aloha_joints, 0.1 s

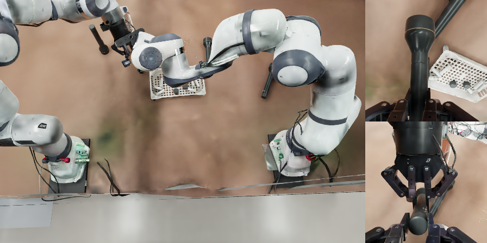R joints 47 33 23 -93 -64 143 78, 367 187 234, 55 32 -77, 51 -86 0, 31. L joints -2 16 -27 -117 -21 113 -48, 406 210 178, -45 -27 -85, 52 -86 0, 21. Camera -232 -19 1112, 31 0 -95, -3 -100 -1
[-0.031, 0.276, -0.471, -2.050, -0.359, 1.981, -0.831, 0.24, 0.816, 0.577, 0.405, -1.621, -1.109, 2.495, 1.364, 0.35]

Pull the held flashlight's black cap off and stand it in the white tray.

[-0.031, 0.276, -0.471, -2.050, -0.359, 1.979, -0.831, 0.01, 0.811, 0.539, 0.417, -1.654, -1.093, 2.487, 1.362, 0.00]
